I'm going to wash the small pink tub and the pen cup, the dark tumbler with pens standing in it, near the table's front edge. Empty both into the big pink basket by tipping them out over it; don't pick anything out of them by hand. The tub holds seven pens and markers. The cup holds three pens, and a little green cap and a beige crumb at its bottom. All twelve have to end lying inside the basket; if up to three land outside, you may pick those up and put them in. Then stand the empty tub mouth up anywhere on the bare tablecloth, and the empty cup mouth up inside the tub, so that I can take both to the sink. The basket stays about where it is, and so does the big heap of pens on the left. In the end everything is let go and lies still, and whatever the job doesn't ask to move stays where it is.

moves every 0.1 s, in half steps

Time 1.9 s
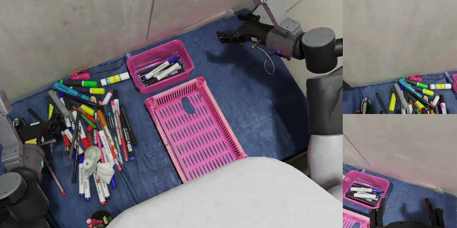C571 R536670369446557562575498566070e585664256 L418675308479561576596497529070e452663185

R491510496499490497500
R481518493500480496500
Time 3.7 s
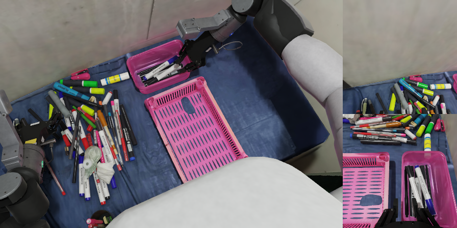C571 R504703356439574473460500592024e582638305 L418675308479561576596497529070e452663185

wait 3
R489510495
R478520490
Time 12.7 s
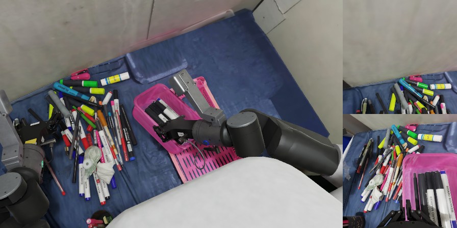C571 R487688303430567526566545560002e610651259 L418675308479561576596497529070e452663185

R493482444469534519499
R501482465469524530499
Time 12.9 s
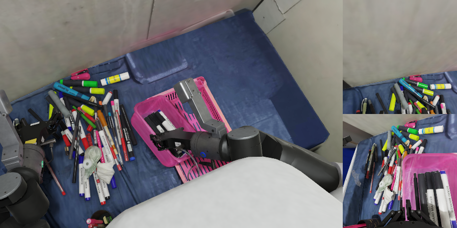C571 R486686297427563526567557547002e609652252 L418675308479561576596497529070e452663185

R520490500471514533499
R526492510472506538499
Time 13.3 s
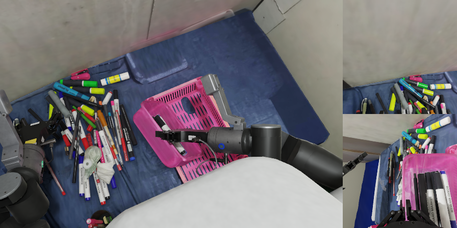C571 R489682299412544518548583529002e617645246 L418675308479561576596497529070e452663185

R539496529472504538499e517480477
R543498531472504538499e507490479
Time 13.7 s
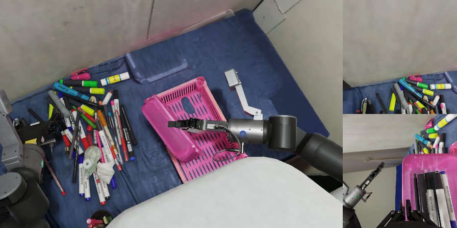C571 R497679304403520513521597509002e619643244 L418675308479561576596497529070e452663185

R545498532471504539499
R544500534471504539499
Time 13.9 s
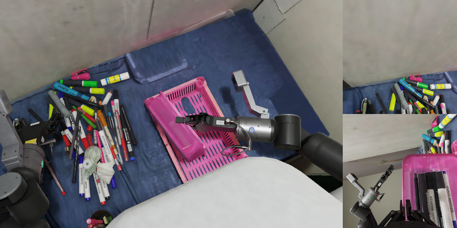C571 R501679307401506512506600498002e618644244 L418675308479561576596497529070e452663185

R544502538473504540499
R544502534472504542499
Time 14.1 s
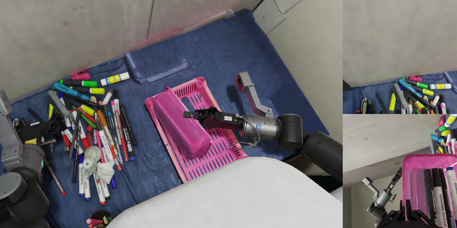C571 R506678310401492513491599488002e616646246 L418675308479561576596497529070e452663185

R542504533473504538499
R539506531475504535499
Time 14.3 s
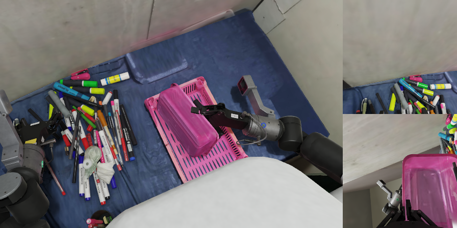C571 R510678313403480516477595479002e614648247 L418675308479561576596497529070e452663185

R527504523482504525499
R515504516489502515499
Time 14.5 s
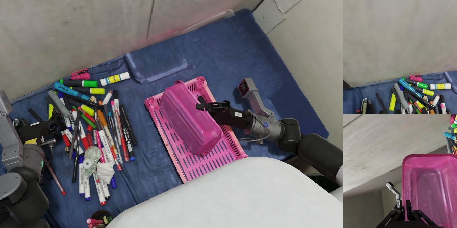C571 R513679315405474518470591473002e612650248 L418675308479561576596497529070e452663185

R506500507495500506499
hold
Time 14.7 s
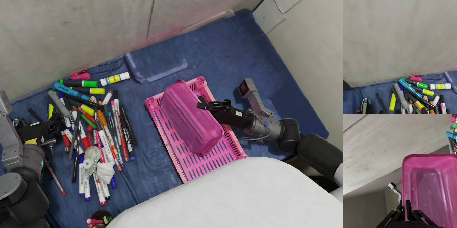C571 R513679315406473519468591472002e611651249 L418675308479561576596497529070e452663185

hold
hold
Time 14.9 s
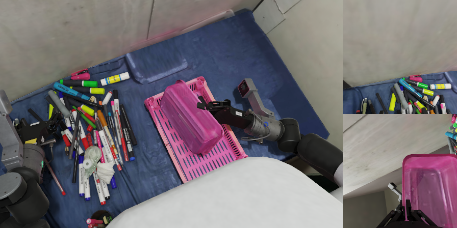C571 R513679315406473519468591472002e611651249 L418675308479561576596497529070e452663185

hold
hold
R507498503508500493499
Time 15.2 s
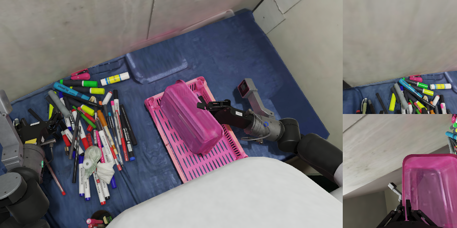C571 R513679315405473518469591473002e612650249 L418675308479561576596497529070e452663185

R513496506513498486499
R529492513525496470499
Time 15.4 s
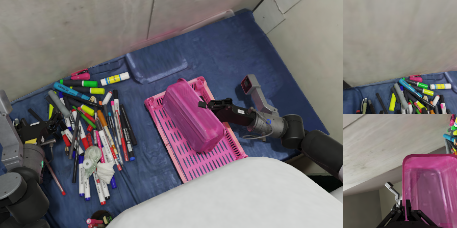C571 R515679316404479516476595478002e615648250 L418675308479561576596497529070e452663185

R539490516535496457499
R547488517542496453499
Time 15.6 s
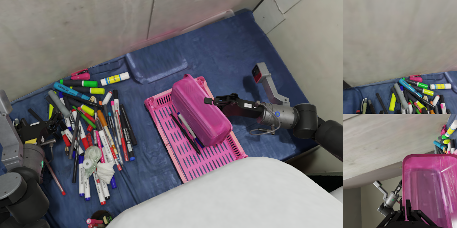C571 R520677319401496512496600495002e622640251 L418675308479561576596497529070e452663185

R546494515540494452499
R546504515539494454499
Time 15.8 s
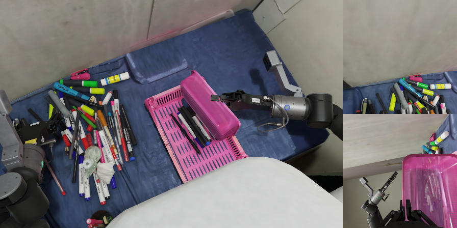C571 R523678320401508511508599506002e625635252 L418675308479561576596497529070e452663185

R546510515539494454499
R546516515540494452499
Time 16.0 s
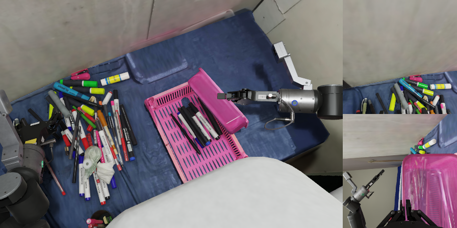C571 R528679322403523512525595520002e629629252 L418675308479561576596497529070e452663185

R543516516540494452499
R543518516539496454499
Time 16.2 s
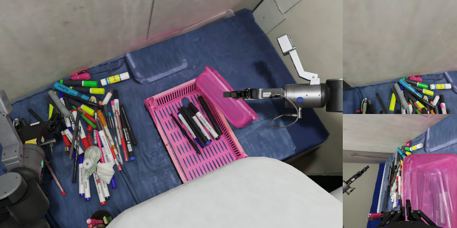C571 R532681324408537514540585534002e631624252 L418675308479561576596497529070e452663185

R543518516539496454499
R545518517539494454499
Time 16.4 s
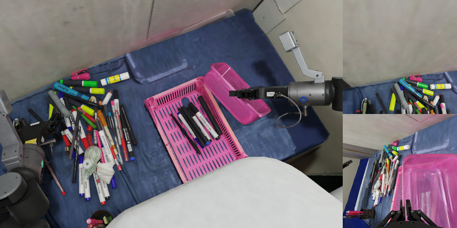C571 R537683326416550519553571546002e633621250 L418675308479561576596497529070e452663185

R543518516539494454499
R543526518539496454499e505488476
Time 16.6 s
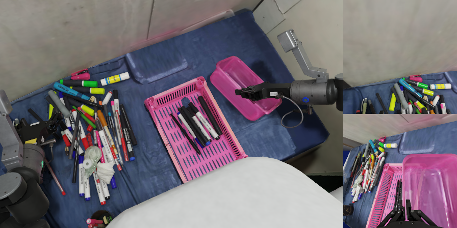C571 R542686328425561526563553557002e634618248 L418675308479561576596497529070e452663185

R542530515538496456499e502494477
R541538517537496458499
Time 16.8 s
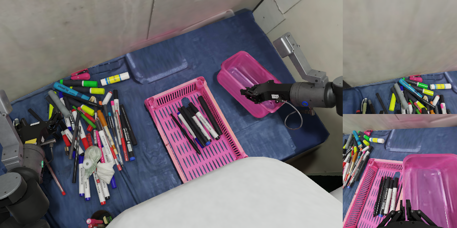C571 R546690331435568534569533564002e634618246 L418675308479561576596497529070e452663185

R539546516535494457499
R532560508528496464499
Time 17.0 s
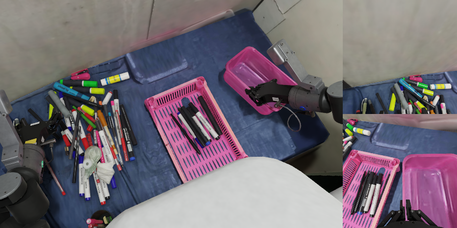C571 R551695333446572543572514568002e634617247 L418675308479561576596497529070e452663185

R522568504524496472499
R513582500513498482499
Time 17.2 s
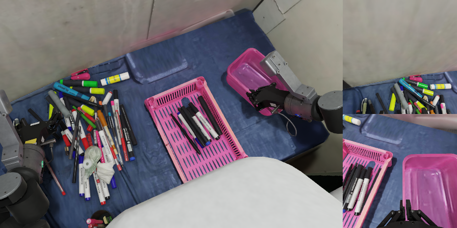C571 R553702333452574548572502569002e634617249 L418675308479561576596497529070e452663185

R504586500503498493499e487538518
R503572503e485542509
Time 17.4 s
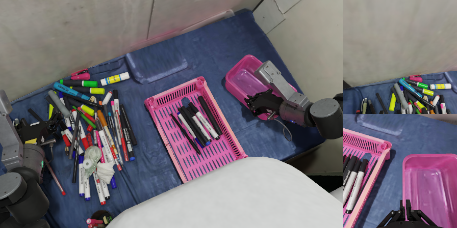C571 R553710333453574548571500570002e633621250 L418675308479561576596497529070e452663185

R500556504
R498534504
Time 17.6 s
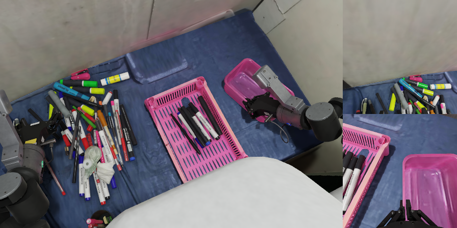C571 R553715333453574548572500570002e631624251 L418675308479561576596497529070e452663185

R499520502
R498506504502500501528
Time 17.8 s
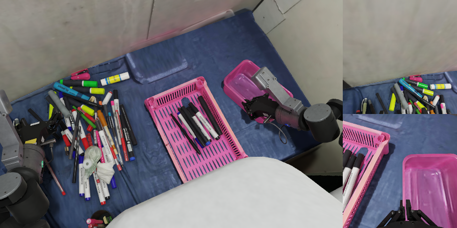C571 R553717333453574548572500570004e631625251 L418675308479561576596497529070e452663185

R501502503502500501528
R502500501500500500521
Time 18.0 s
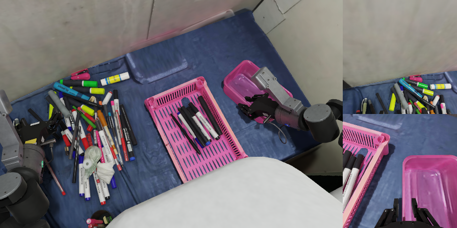C571 R553717333453574548572500570026e631625251 L418675308479561576596497529070e452663185

R502502501500500500505
hold
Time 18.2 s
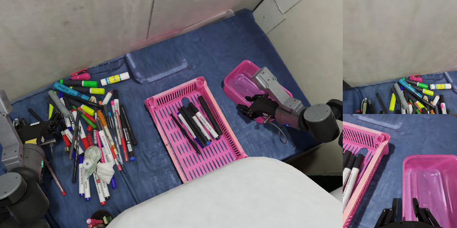C571 R553717333453574548572500570028e631625251 L418675308479561576596497529070e452663185

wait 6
R499484497
R497468497
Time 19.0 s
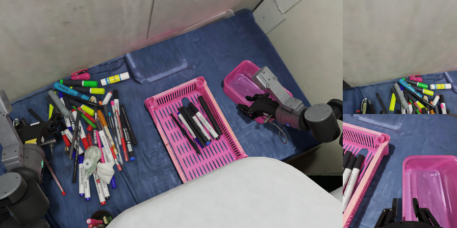C571 R553715333453574548572501570028e631624251 L418675308479561576596497529070e452663185

R483446485500494500500
R471436473501488503500
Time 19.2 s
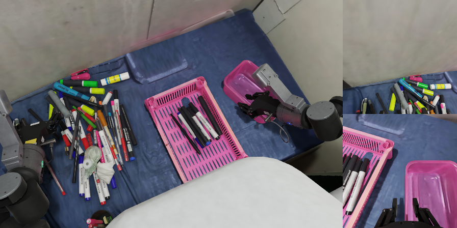C571 R550707331450573547569501573028e633620250 L418675308479561576596497529070e452663185

R443450447503476508507
R424474425502468510507
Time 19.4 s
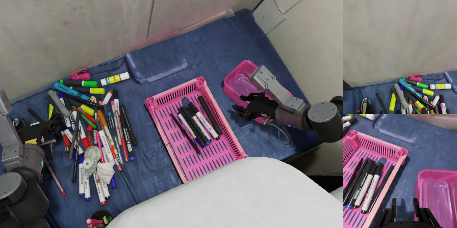C571 R542704324442570542560502580034e633619250 L418675308479561576596497529070e452663185

R410490410500464513510e499504502
R403494404500462515506e493516506
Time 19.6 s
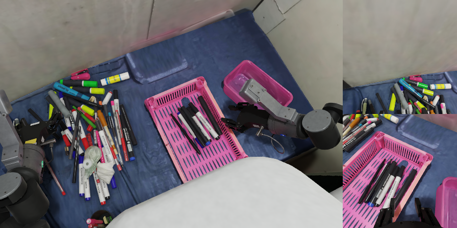C571 R535704317436568535551504586037e633619251 L418675308479561576596497529070e452663185

R399494405501462516509
R397492408503462517506
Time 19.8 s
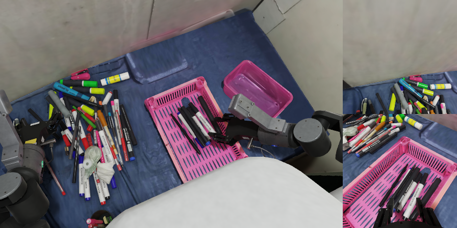C571 R525704307428564526539506592042e632622252 L418675308479561576596497529070e452663185

R398492406503462517509
R399492409503462517506
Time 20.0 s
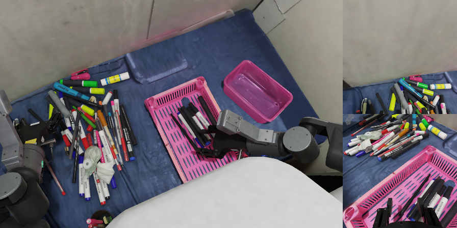C571 R515703297421560516525507597047e630626254 L418675308479561576596497529070e452663185

R398492411503462517509
R398490415503462517507
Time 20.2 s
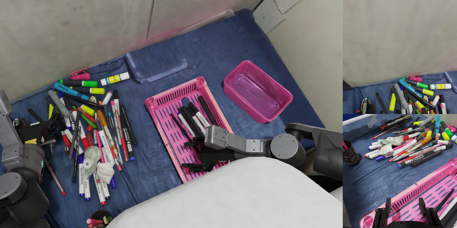C571 R505703287417555505511507599052e627632255 L418675308479561576596497529070e452663185

R396490415503462517509e450576499
R396490415503462517506e441578499
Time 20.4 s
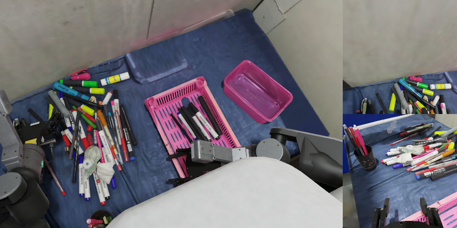C571 R495703277414551493496506600057e622639255 L418675308479561576596497529070e452663185

R394488414501464518509
R396488415502464519506
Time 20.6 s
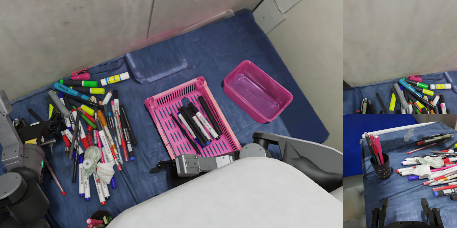C571 R485702268413546482482505598062e615646256 L418675308479561576596497529070e452663185

R403490420503464517508
R409490425502466514506
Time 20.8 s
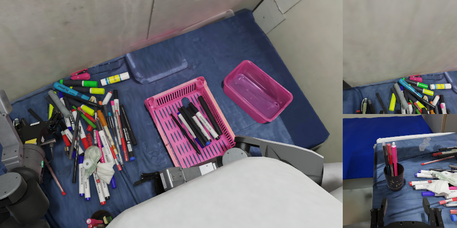C571 R476702259414541471469503595067e608652257 L418675308479561576596497529070e452663185

R433492449501478512505
R455492468501486507500
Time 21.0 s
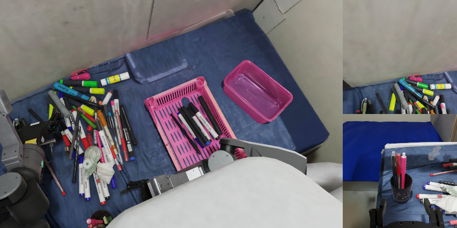C571 R470701254415538465462501593070e603656258 L418675308479561576596497529070e452663185

R482498487501494503500
R492498498e493506492
